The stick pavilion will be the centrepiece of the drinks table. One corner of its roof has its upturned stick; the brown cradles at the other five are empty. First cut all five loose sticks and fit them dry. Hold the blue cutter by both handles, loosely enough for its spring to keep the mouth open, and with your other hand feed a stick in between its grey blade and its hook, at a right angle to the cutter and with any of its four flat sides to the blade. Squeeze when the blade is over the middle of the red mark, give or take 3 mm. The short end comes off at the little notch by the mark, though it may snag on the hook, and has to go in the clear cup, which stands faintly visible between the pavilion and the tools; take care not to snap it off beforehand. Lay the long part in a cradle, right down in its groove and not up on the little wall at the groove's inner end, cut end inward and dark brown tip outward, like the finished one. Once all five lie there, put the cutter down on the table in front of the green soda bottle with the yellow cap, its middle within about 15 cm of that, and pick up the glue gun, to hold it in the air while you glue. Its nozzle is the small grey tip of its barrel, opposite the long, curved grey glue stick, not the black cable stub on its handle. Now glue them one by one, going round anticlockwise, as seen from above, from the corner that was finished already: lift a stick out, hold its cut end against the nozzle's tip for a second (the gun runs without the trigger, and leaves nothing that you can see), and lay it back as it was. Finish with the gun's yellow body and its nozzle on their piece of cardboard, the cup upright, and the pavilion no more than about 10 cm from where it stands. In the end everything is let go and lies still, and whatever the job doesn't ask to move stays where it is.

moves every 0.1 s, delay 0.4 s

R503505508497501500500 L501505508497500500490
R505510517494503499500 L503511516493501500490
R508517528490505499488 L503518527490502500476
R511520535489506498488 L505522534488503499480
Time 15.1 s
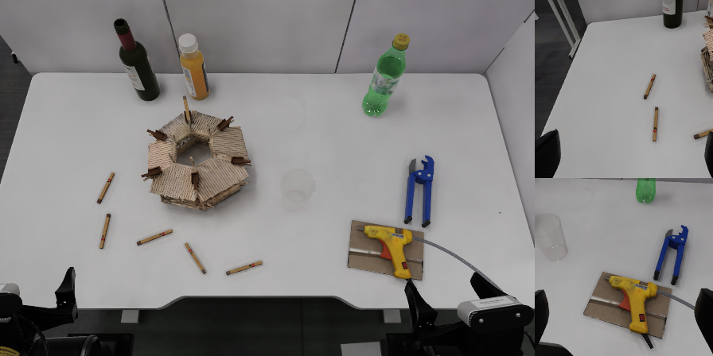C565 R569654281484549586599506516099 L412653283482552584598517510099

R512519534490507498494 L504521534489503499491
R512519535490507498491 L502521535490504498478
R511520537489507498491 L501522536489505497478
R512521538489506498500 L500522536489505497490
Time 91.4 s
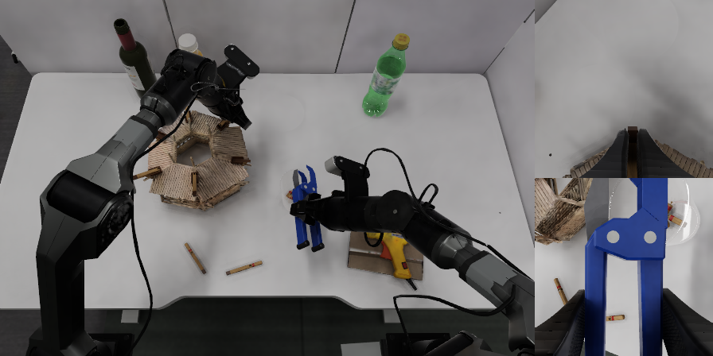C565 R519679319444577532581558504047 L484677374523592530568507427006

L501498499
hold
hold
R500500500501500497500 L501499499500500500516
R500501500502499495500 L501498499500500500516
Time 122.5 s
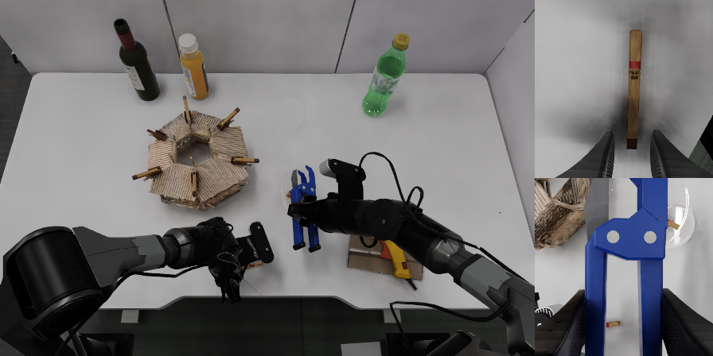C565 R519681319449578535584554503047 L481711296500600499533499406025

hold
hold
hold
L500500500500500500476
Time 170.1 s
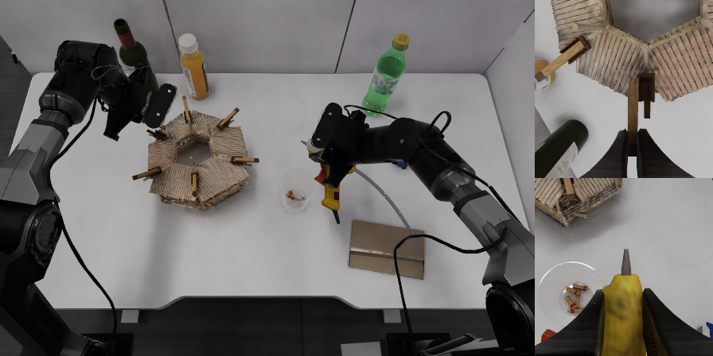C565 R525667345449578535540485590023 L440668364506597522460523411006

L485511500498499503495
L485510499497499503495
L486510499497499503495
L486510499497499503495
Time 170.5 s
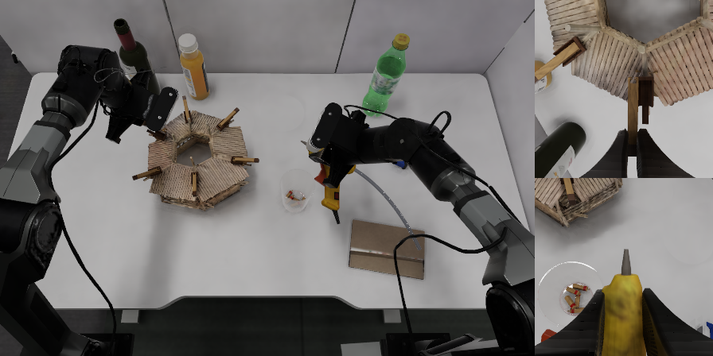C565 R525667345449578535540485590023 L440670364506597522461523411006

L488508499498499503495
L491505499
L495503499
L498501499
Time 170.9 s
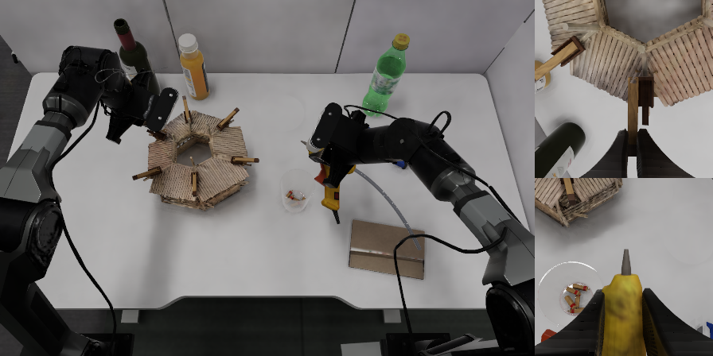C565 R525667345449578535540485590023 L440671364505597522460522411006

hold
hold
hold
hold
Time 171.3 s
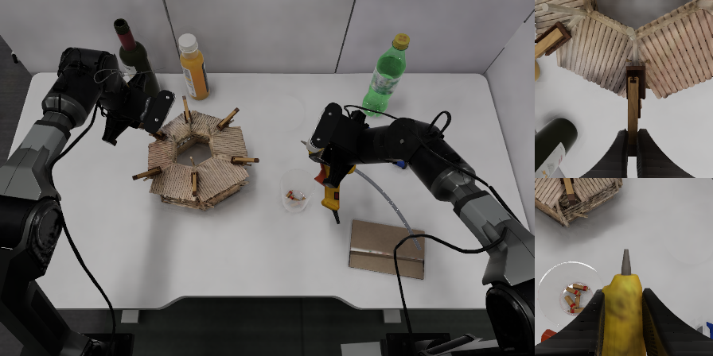C565 R525667345449578535540485590023 L437673364503598520461520410006

L500500501499498500495
L499501501499497500495
L499502501499497500495
L499503501
L499504501
L499505500
L500505500
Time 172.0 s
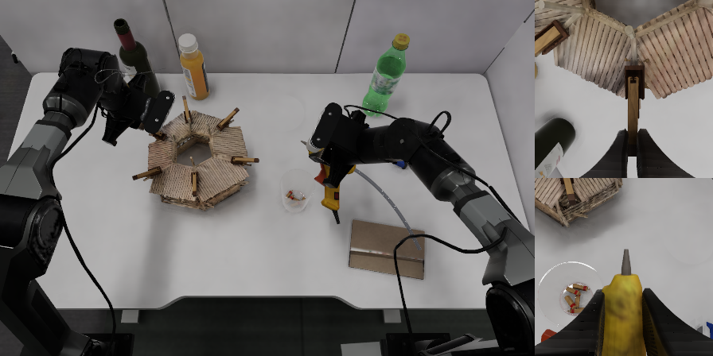C565 R525667345449578535540485590023 L437674364502598520461519410006

L501505501
L501503501
L502502500
L502502500
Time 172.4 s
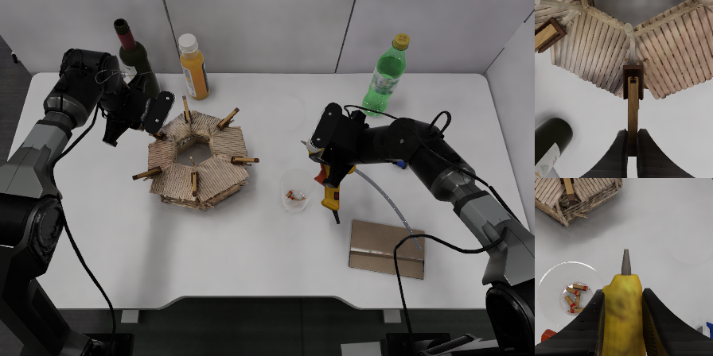C565 R525667345449578535540485590023 L437674364502598519462519409006

L503502500
L503501500
L502501500
hold
hold
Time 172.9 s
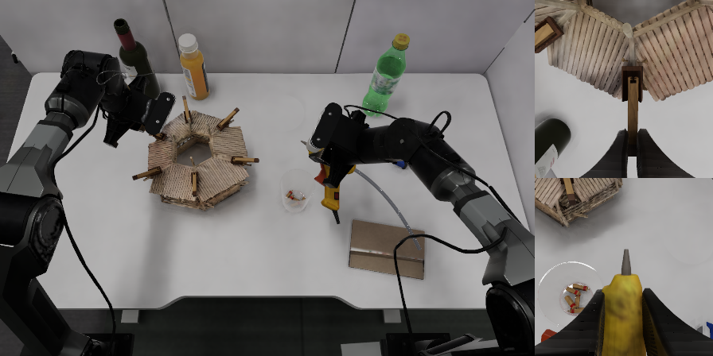C565 R525667345449578535540485590023 L437675364502598519463518409006

hold
hold
L502501500
L504501499
L503501499
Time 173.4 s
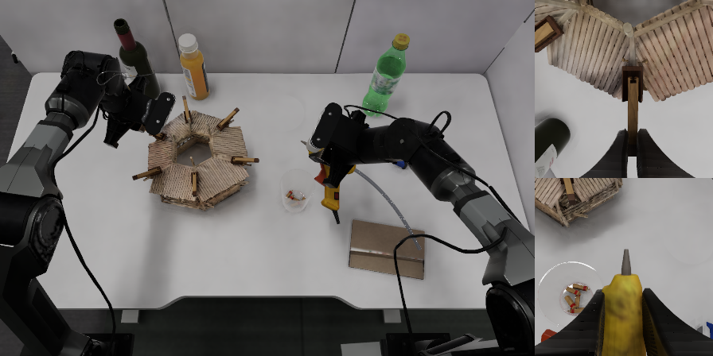C565 R525667345449578535540485590023 L437675364502598519463518409006

L503501499
L502500500
hold
hold
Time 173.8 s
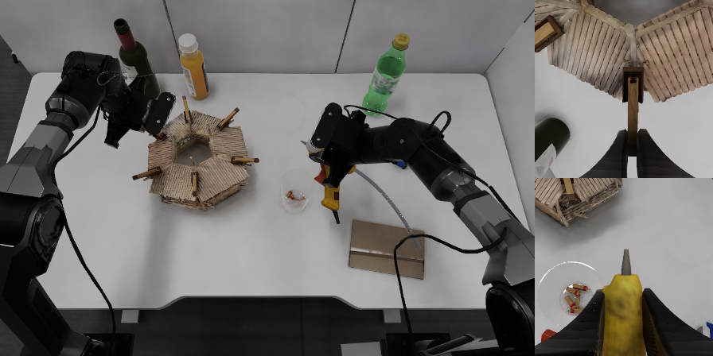C565 R525667345449578535540485590023 L437676364502598519464519409006

hold
hold
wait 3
R503502503501497498490 L500499500499500500516
R505503506502494495490 L500499500499500500516
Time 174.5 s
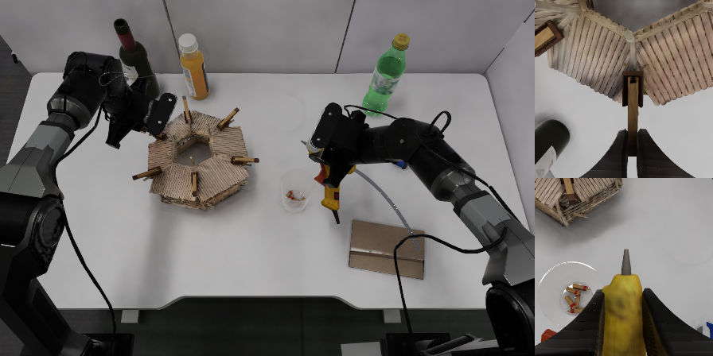C565 R525667345449578535540485590023 L437676364502598519464518409006

R507505509502489492490 L500498499500500500511
R510506511502486489490 L501498499
R510506509502486489490 L502491498500499500500
R509505507502488490490 L503483496500498500500
R506503504501492494490 L502483491501492498505
R504501502500496497490 L499486486501486496505
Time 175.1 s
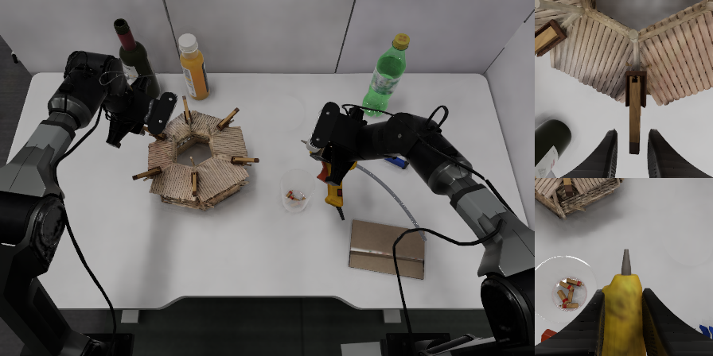C565 R526668347450580533532482593023 L438676364502598519464519409021

R502500500 L498490480500481494506
R502499500 L498494475499479493500
R502499500 L498494473498477493507
R502499500 L499492473497477493505
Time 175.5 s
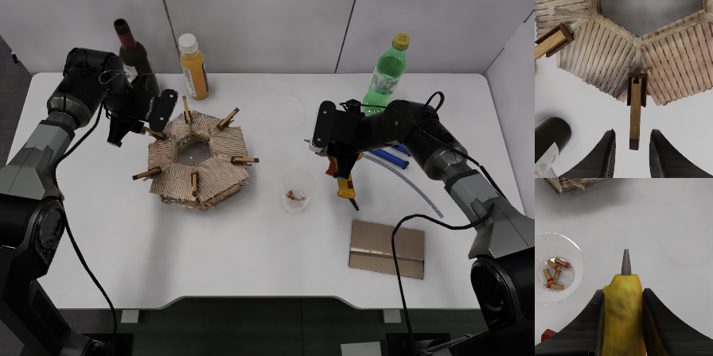C565 R528670349454584529520478595023 L438673363502598520468519407024

L499492472496476493507
L499493470496477493505
L500495478497484494500
L500496480497484494500
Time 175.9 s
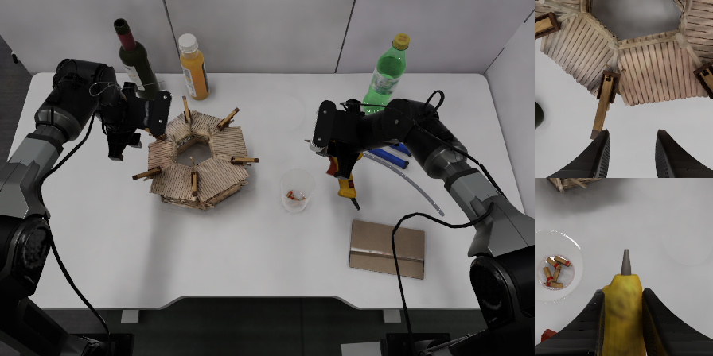C565 R528670350454584528519478596023 L437671355502598518491518402032

L500497480498484494500
L499497481498485495500
L498497484498486495500
L498497486498487496500
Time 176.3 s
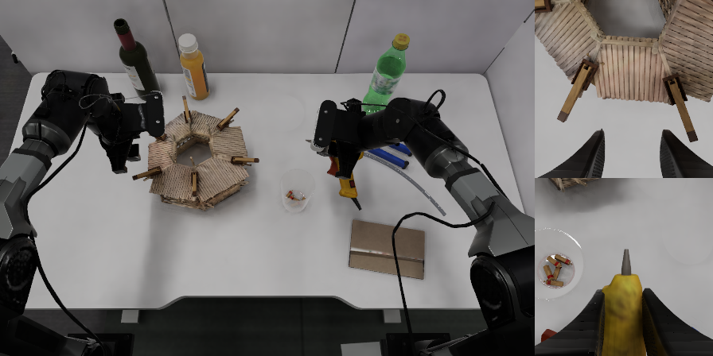C565 R529670350455585528518478596023 L437670347504599516513515402038

L499497487498487496500
L499498487498488496500
L499498491499492497500
L499499491498492497500
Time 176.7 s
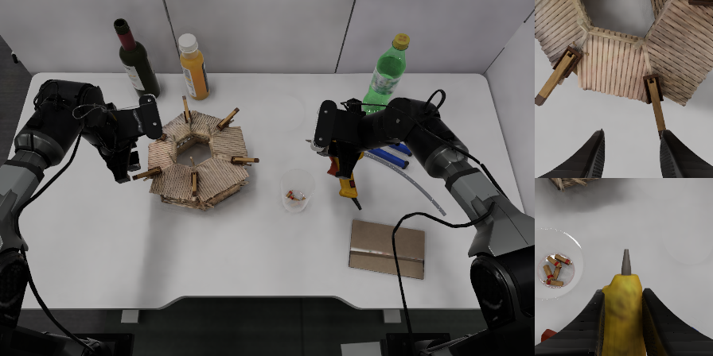C565 R529670350455585528518478596023 L437669342506599514528512405038

L499500491498491496500
L499501491498491496500
L500500493499494497500
L500499496499497498500
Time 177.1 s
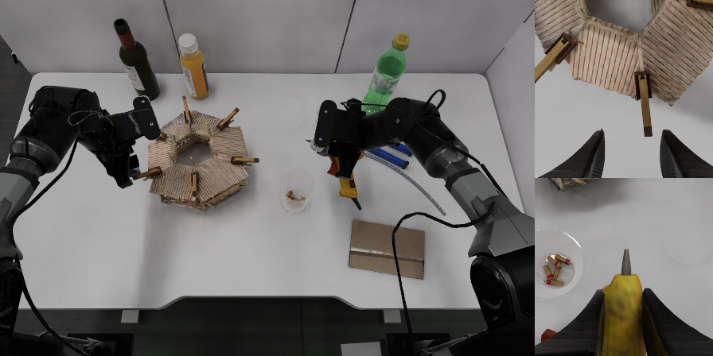C565 R529670350455585528518478596023 L436669339507599514538510408038

L500498497
L500497498
L500497498
L500497498
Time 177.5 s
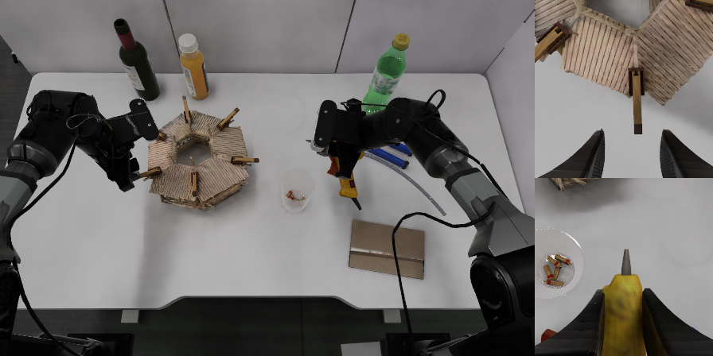C565 R529670350455585528518478596023 L436670337508599512545507411038

L499498499
L499498499
hold
hold
hold
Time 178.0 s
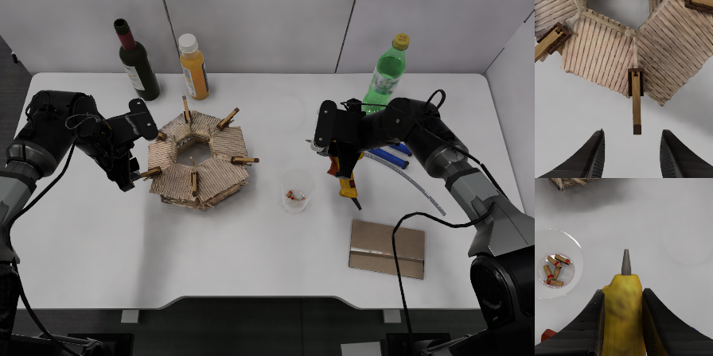C565 R529670350455585528518478596023 L436670337508599512546507411038

hold
L502507500500499500491
L503513499500498500491
L503516499500498500495
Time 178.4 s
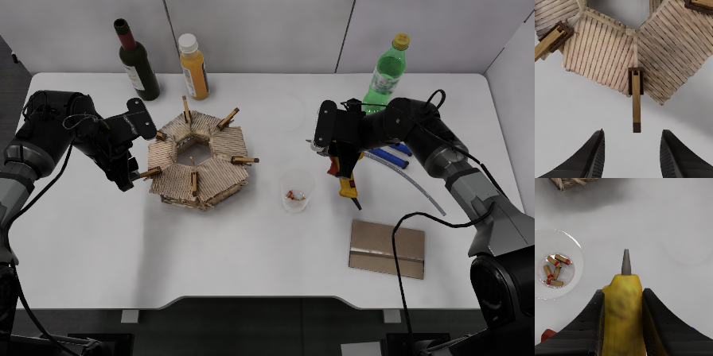C565 R529670350455585528518478596023 L436669337509599512546507412038

L503515502501498500495
L503513503501499500495
L503512503
L504511503501499501500
L504512503
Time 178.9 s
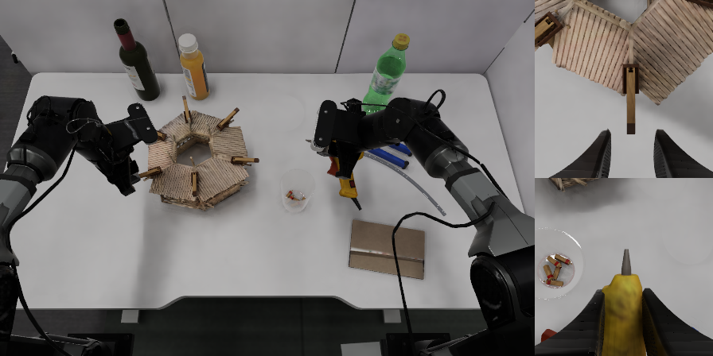C565 R529670350455585528518478596023 L436673336509599511548506413028

L504513503
L502512503
L501509503
L501507503
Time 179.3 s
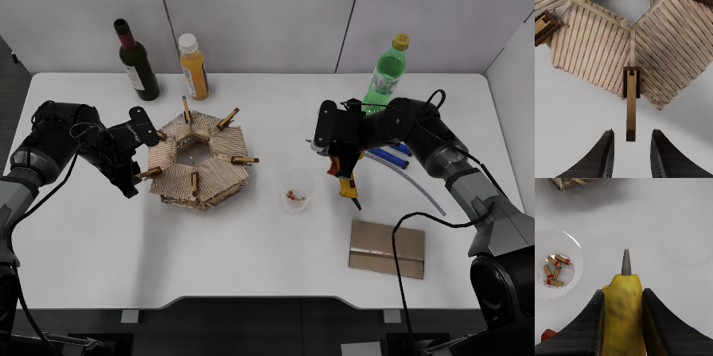C565 R529670350455585528518478596023 L436675336509599513550507413025

L501506502
L501506502
L500504502
L500502501
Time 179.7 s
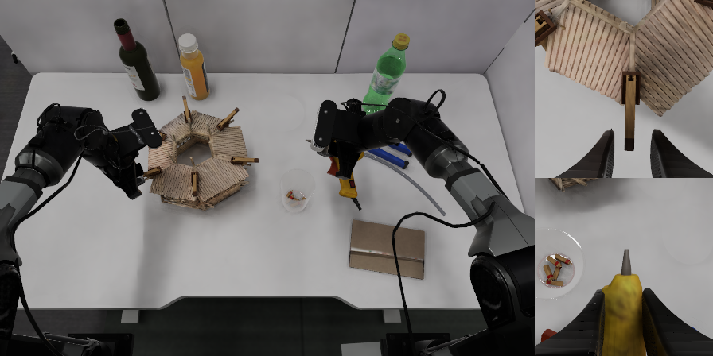C565 R529670350455585528518478596023 L437677336509599513550507414025

hold
hold
hold
hold
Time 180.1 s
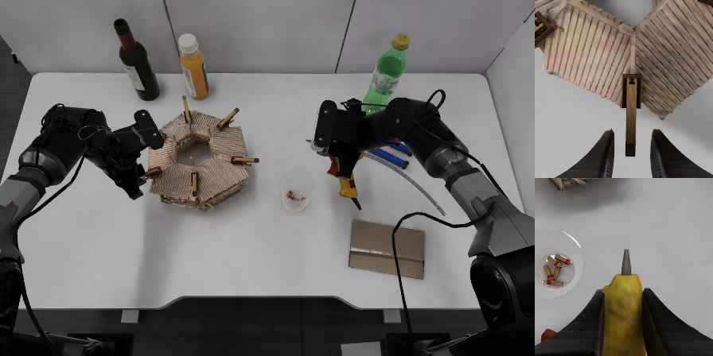C565 R529670350455585528518478596023 L437678337508599513550507414025

L500500500500500500476
L500500500500500500476
L500500500500500500490
L500500500500500500495
L500500500500500500495
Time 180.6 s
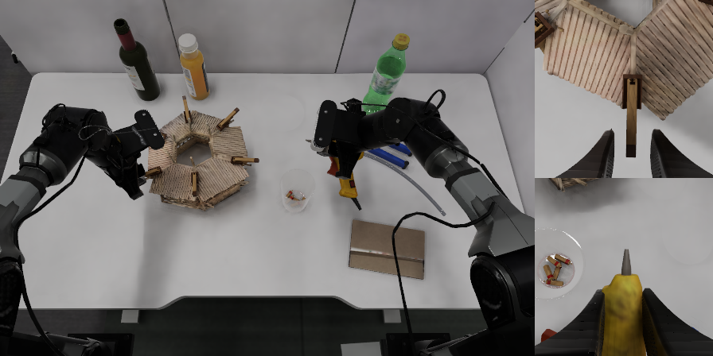C565 R529670350455585528518478596023 L437678337508599513550507413017

L500500500500500500495
L502493501
L503485502
L509478499501505500495
L515474495502510500495
L521473491504516500495
L524472489505521500495
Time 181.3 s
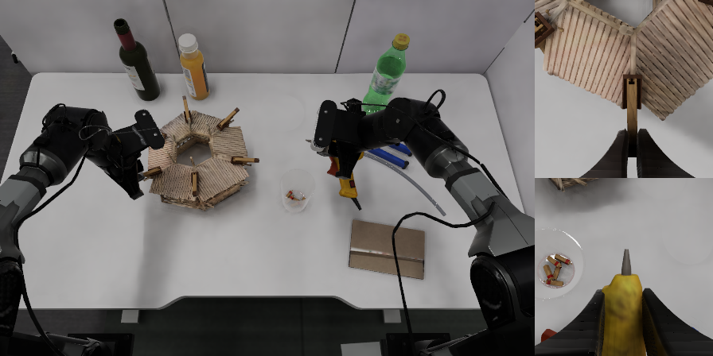C565 R529670350455585528518478596023 L437678337508599513550508414006

L526474491506523500495
L528477494506524500495
L531480499506524498495
L534483503506524497495
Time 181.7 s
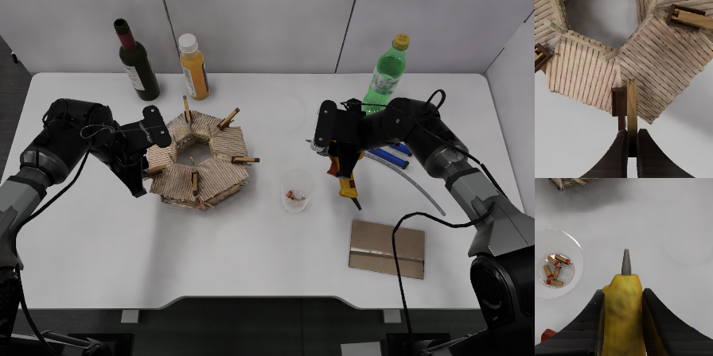C565 R529670350455585528518478596023 L443672336509599514540509409006

L537486510506522495495
L540491516505520494495
L534495516504516495495
L535496519505513494495
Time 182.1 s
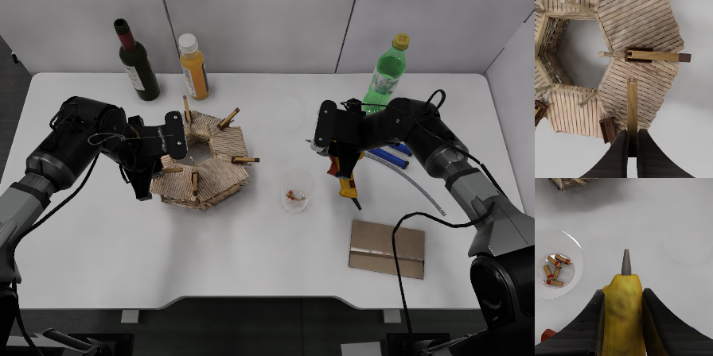C565 R529670350455585528518478596023 L452666334513598517515515402006

L536496522506512492495
L539496525506511491495
L540497526506510490495
L541497527506509490495
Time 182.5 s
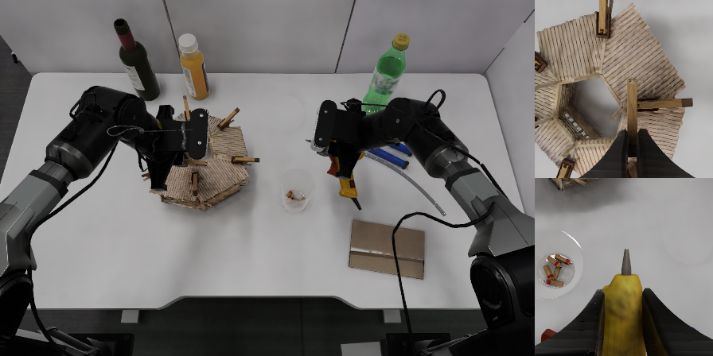C565 R529670350455585528518478596023 L463664339521596518494519402006

L541497526506509489495
L542497525505508488495
L542498524504508487495
L541498522504507487495
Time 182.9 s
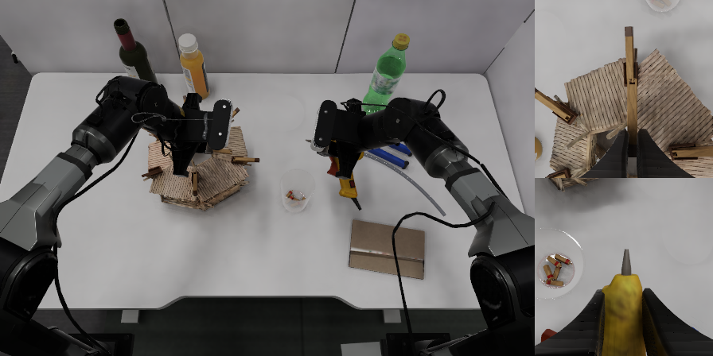C565 R529670350455585528518478596023 L475665347531593520485525404006

L530496515503505491495
L527497507501505492495
L525497502499505492495
L525498500498505492495
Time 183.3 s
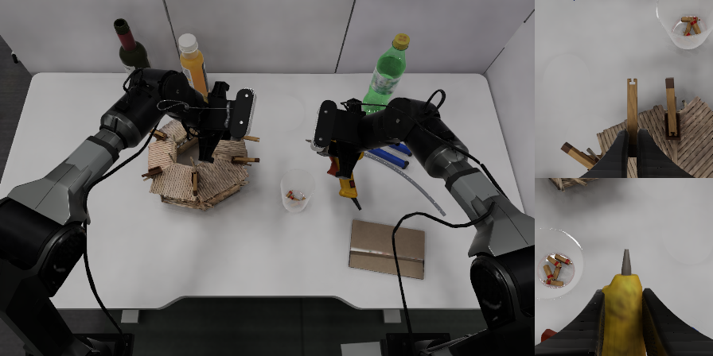C565 R529670350455585528518478596023 L488667355543588520480531407006

L522498499498505493495
L515496498498504495495
L512494497499503496495
L511493495500502497495
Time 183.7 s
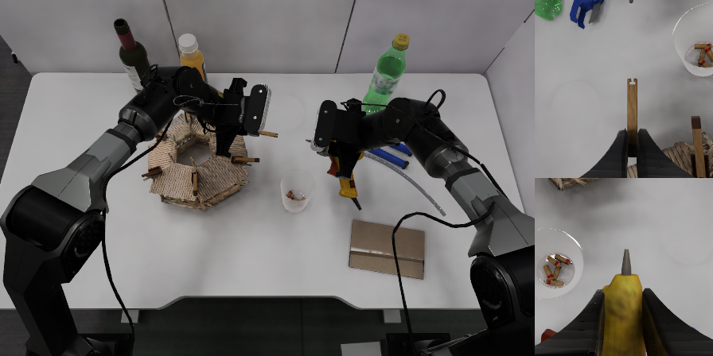C565 R529670350455585528518478596023 L497668357551584517478532408006

L512492495
L512492496
L512492497
L511492498
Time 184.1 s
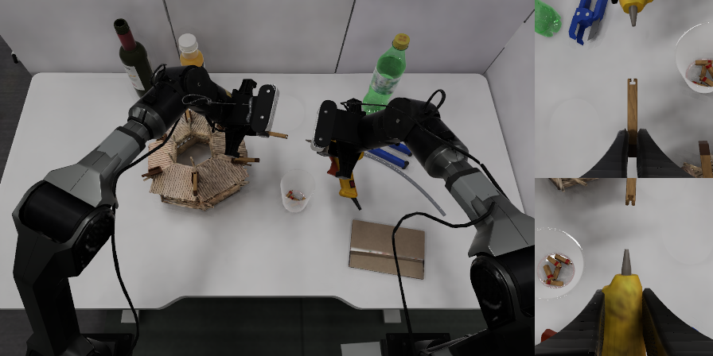C565 R529670350455585528518478596023 L501669357554583514476531408006

L508493499
L505494501
L502494502
L502494502
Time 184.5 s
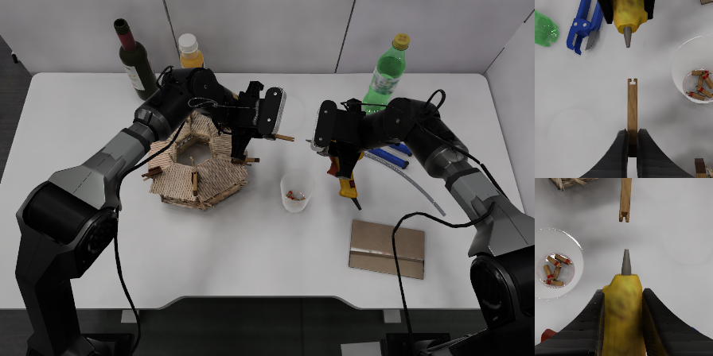C565 R529670350455585528518478596023 L504669355555582513475531408006

L502494502
L502494501
L501496501
L501497500
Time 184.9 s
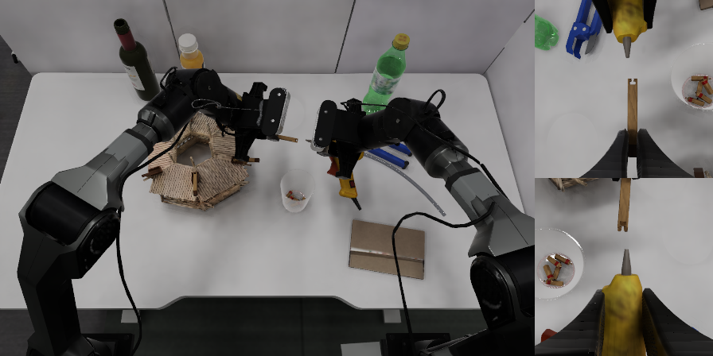C565 R529670350455585528518478596023 L505668355555582513475531408006

L501498500
L500498500
hold
hold
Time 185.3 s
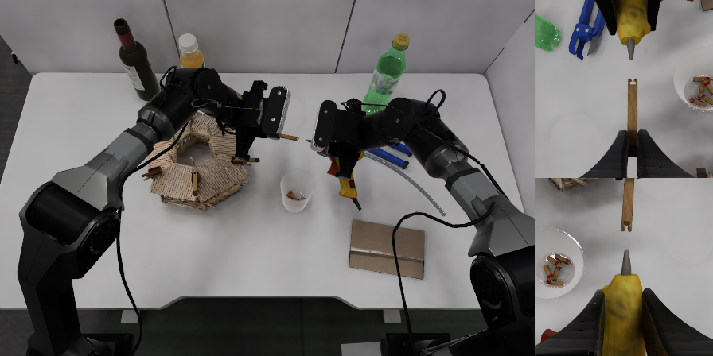C565 R529670350455585528518478596023 L506668355556582514476532408006

hold
L502499500
L504499499
L506499499
L506500498
L505501499
L504502499
L502503500
L501504501
L500504501
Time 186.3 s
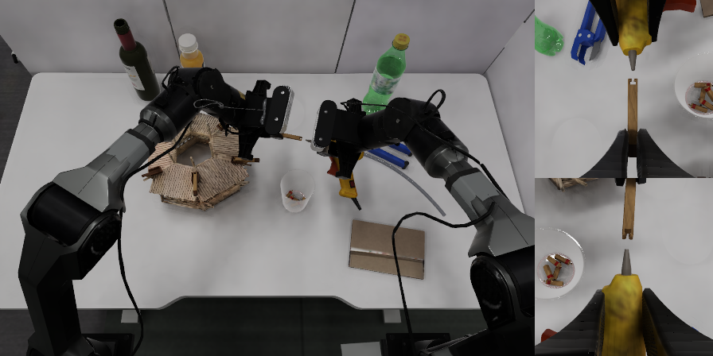C565 R529670350455585528518478596023 L508667355557581514476532408006

L499504501
L499504501
L499504501
L499504501
